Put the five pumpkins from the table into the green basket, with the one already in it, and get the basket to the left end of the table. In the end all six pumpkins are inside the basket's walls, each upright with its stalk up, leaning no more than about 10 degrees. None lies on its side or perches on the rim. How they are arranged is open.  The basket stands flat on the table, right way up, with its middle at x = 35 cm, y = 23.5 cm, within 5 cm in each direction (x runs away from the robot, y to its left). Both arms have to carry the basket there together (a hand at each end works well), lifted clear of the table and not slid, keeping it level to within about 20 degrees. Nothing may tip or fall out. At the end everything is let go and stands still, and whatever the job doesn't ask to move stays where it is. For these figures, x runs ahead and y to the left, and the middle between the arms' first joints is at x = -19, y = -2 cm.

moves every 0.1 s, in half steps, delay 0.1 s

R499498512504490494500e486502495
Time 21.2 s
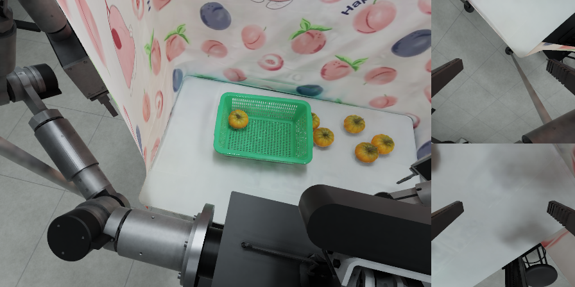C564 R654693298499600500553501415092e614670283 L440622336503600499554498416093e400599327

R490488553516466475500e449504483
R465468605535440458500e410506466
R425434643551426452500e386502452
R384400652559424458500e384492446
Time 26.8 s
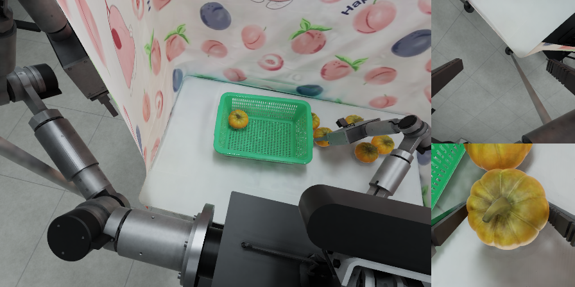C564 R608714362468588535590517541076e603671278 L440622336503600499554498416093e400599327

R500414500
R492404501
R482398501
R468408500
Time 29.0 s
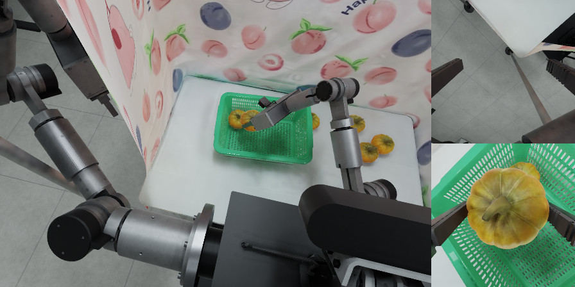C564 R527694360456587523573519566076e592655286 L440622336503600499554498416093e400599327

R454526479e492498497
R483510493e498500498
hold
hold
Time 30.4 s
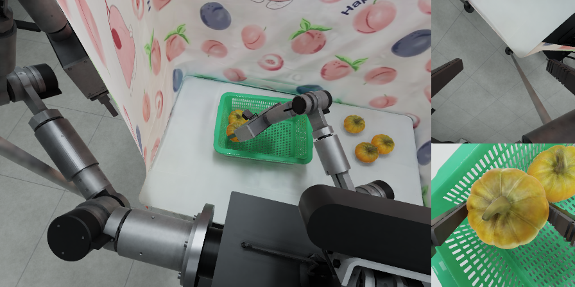C564 R523704359456587523573520566076e591657284 L440622336503600499554498416093e400599327

R500530500
R500528500
R500526500
R500528500
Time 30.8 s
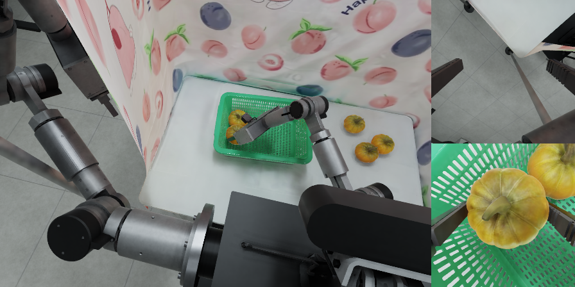C564 R523710359456587523573520566076e592659283 L440622336503600499554498416093e400599327

R500526500
R500524500
R500524500
R502520500
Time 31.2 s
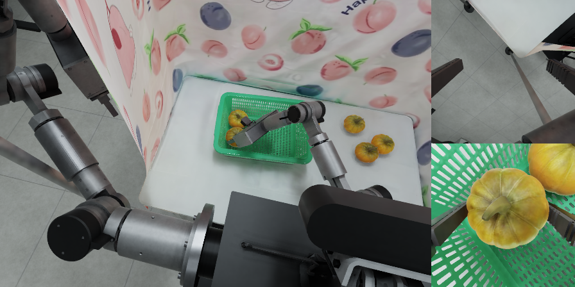C564 R523715360456587523573520566076e592661282 L440622336503600499554498416093e400599327

R500512500
R500504500500500500514
R500502498500500500513
R502502498500500500507
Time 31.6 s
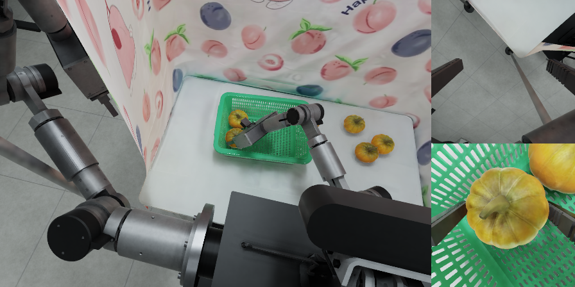C564 R523716360456587523573520565088e592661282 L440622336503600499554498416093e400599327

hold
hold
hold
R502484502
R504464506
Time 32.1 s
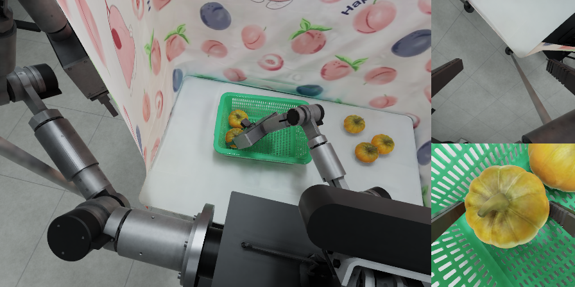C564 R523716359456587523573520566088e592661282 L440622336503600499554498416093e400599327

R504446506
R502436504
R508424499500500500505
R514414497500500500505
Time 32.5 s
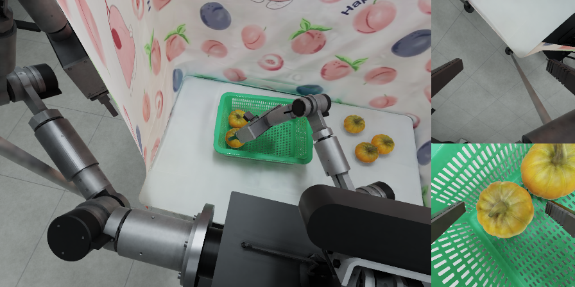C564 R525703360456587523573519565090e593657285 L440622336503600499554498416093e400599327

R522416497
R532418494
R520454497
R506488500
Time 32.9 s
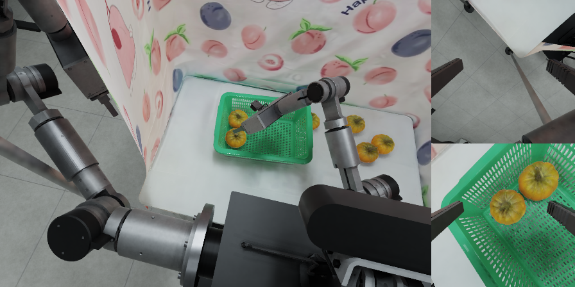C564 R529687359456587523573519566092e593654287 L440622336503600499554498416093e400599327

hold
hold
hold
R502498504e500498502
R511492509502498500500e502500502
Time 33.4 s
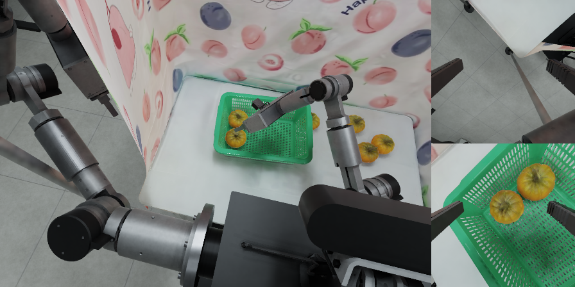C564 R529687359456587523573520566092e594653288 L440622336503600499554498416093e400599327

R523486516506494502500e506502502
R538480526510490503500e508506501
R552476533512490505500e510506501
R567476536514490505500e512508501
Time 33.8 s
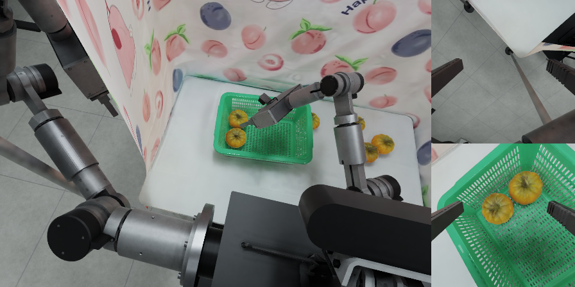C564 R537683365452584526568516572092e595653288 L440622336503600499554498416093e400599327

R581480539514490503500e514506503
R595486538514492503500e516506503
R607492537516494501500e518508503
R612504531514494499500e520510503
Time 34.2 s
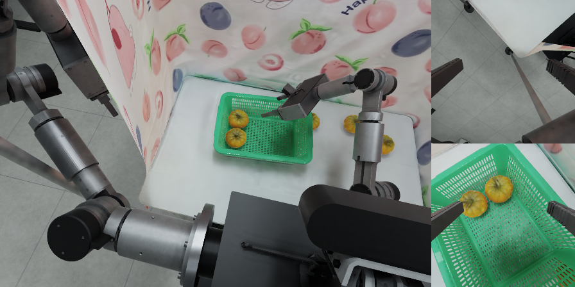C564 R556679373449579533562508578092e598655289 L440622336503600499554498416093e400599327

R618512524512494501500e520508503
R623520516512498499500e520510501
R621528506510500497500e520510501
R612534498506498498500e520508503
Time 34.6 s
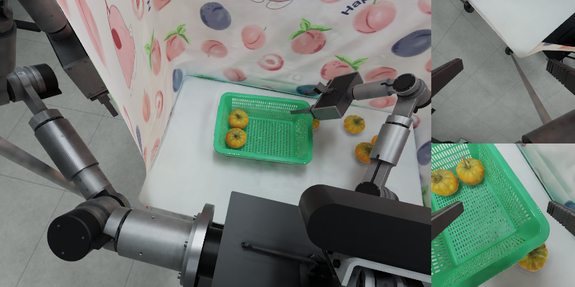C564 R582683376449576539560499580092e602657289 L440622336503600499554498416093e400599327

R604538493504498498500e520506503
R589536488504500498500e516508499
R571532485e512508497
R551526487502500498500e508506499
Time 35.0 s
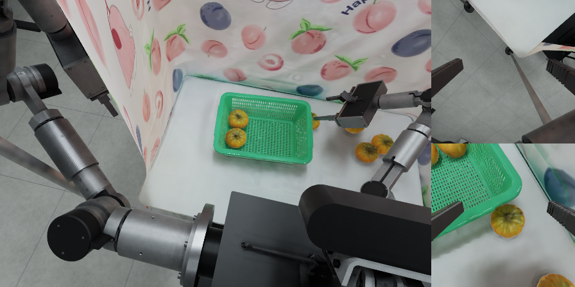C564 R601690374449576541559496581092e606658289 L440622336503600499554498416093e400599327

R529516490e504504500
R512506495e502502500
hold
hold
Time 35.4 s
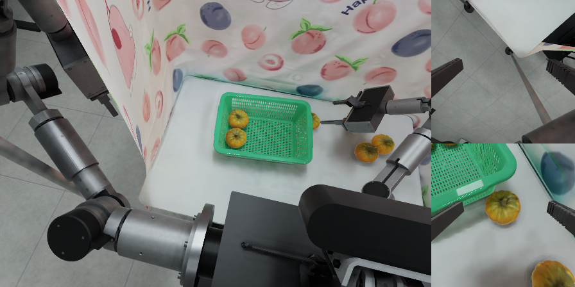C564 R605692373450576541559495581092e606659289 L440622336503600499554498416093e400599327

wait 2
R500512500
R502524500
R502528498
R502528498
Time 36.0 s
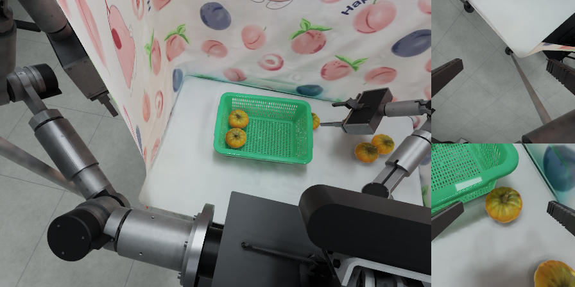C564 R605696373450577541559495581092e606661288 L440622336503600499554498416093e400599327

R500528498
R500524498
R498524502e509516491
R494524504e509516491
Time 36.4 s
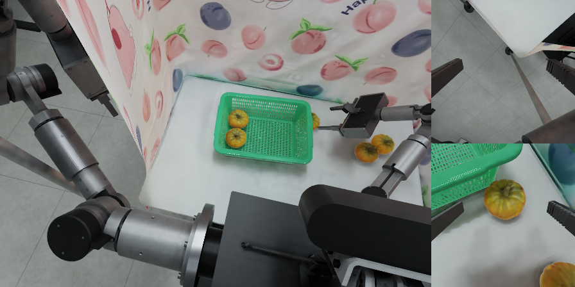C564 R605702373450576541558495581092e607663286 L440622336503600499554498416093e400599327

R494528504
R492528505
R492524505
R490522507
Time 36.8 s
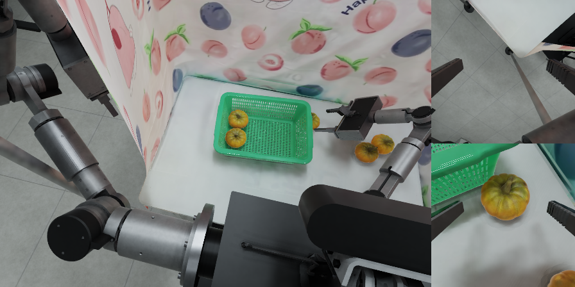C564 R604707374450577541559495581092e607665285 L440622336503600499554498416093e400599327

R489522511
R487522511
R487520511
R487520511
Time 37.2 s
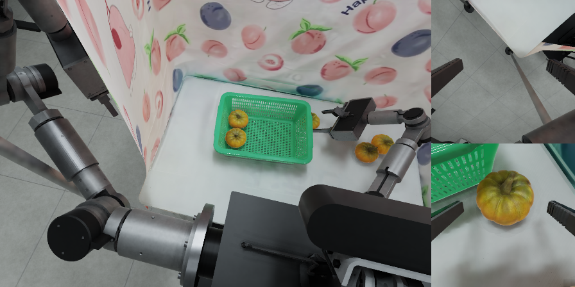C564 R601712376450577541559495581092e607666284 L440622336503600499554498416093e400599327

R487520511
R489520509
R489520511
R489520511
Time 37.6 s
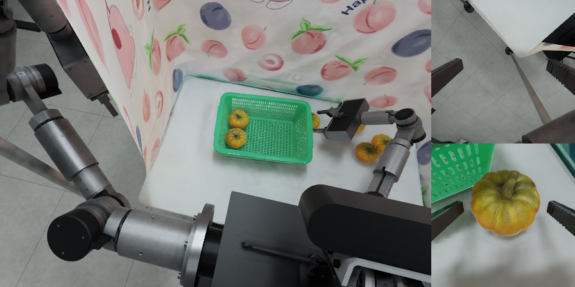C564 R598716378450576541558495581092e607666284 L440622336503600499554498416093e400599327

R492514507
R496508504
R498504504500500500468
R500502502500500500468
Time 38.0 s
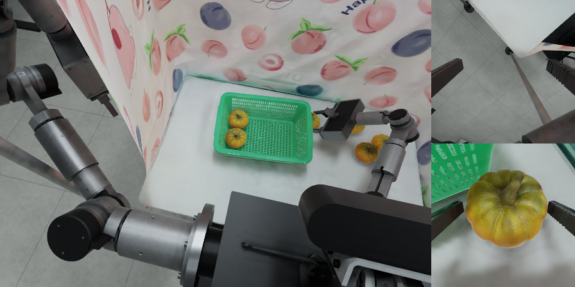C564 R597718379450576540558495581083e608666284 L440622336503600499554498416093e400599327

R500500500500500500478
R500500500500500500486
R500500500500500500487
R500500500500500500487
R514490499
R526480496
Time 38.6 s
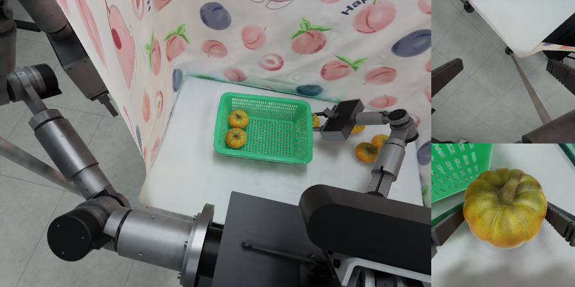C564 R598718379450576540558496581075e608666285 L440622336503600499554498416093e400599327

R538468495
R544460495
R532440498
R512424499e513482517
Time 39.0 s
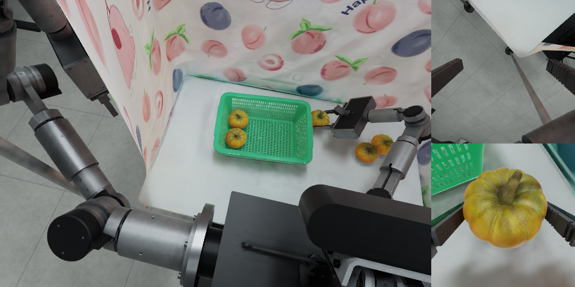C564 R606707378450577540559496581075e611663288 L440622336503600499554498416093e400599327

R504410502e509476519
R498404500
R484410501
R472422500
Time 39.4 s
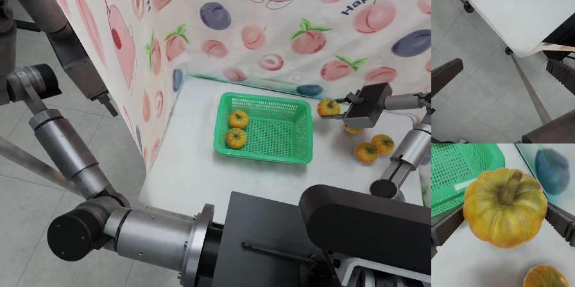C564 R605690378450576541559495581075e612659291 L440622336503600499554498416093e400599327

R480458499
R494488500
hold
hold
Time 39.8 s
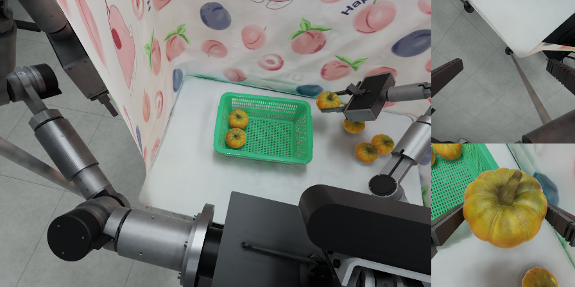C564 R602684379450576541559495581075e610656292 L440622336503600499554498416093e400599327

R498500500e500500500
R492504501496506498490e494504496
R480510503494510496490e487508493
R468514506494514494490e481510489
R458514507493516492490e475514484
R448514505495518492490e471514482
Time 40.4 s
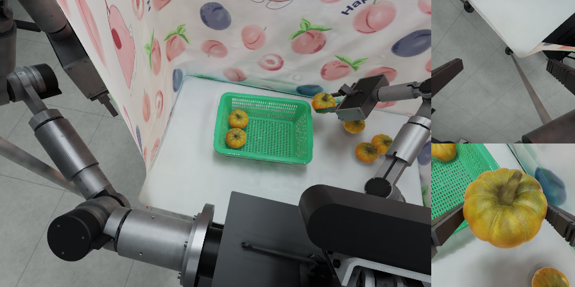C564 R595687379459581542568497573075e606658289 L440622336503600499554498416093e400599327

R440514506495522492490e466516478
R430512505498524494490e466516476
R424506503500522494490e466516474
R418506500502522496490e466516474
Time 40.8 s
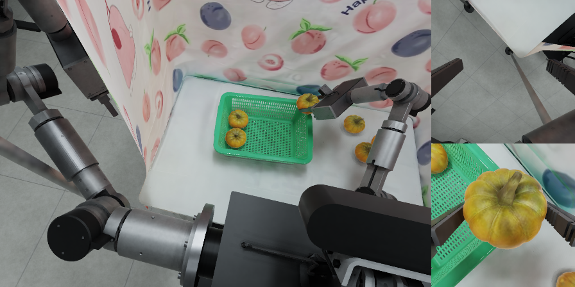C564 R582690380469583546579496561075e600661285 L440622336503600499554498416093e400599327

R414500498506522500490e466516472
R411498494506520502490e468516472
R413494492508516503490e472512474
R417492490508514503490e474510476
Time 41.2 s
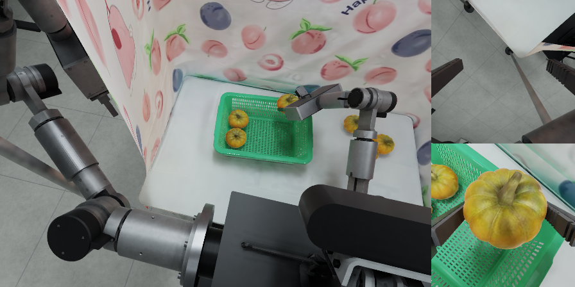C564 R564689380476581554588494548075e593663280 L440622336503600499554498416093e400599327

R425494489506512506490e479508479
R439494488506508506490e483508481
R453494489506506504490e487506485
R472496494e491504493
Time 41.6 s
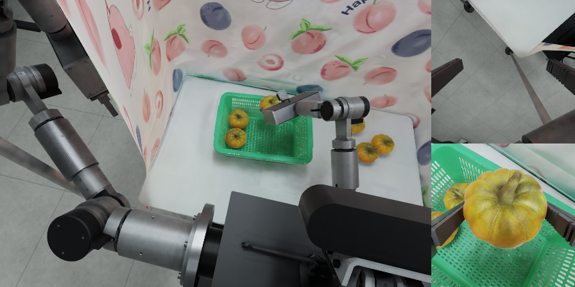C564 R551688377478578559591495541075e590665277 L440622336503600499554498416093e400599327

R488498497e496500496
hold
hold
hold
